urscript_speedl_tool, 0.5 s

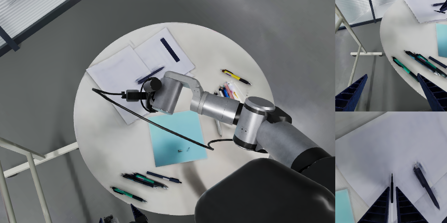R -76 1079 405, -35 89 28, -3 -31 95, 15. L -164 1007 -28, -34 61 72, 91 1 42, 103. Camera 1108, 0 95 30, 100 0 0

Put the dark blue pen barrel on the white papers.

speedl(in_tool([0.018, -0.015, -0.063, 0.03, 0.00, 0.05]), a=5) # right
rq_move(216) # right
speedl(in_tool([0.000, 0.000, 0.000, 0.00, 0.00, 0.00]), a=5) # left
rq_move(0) # left
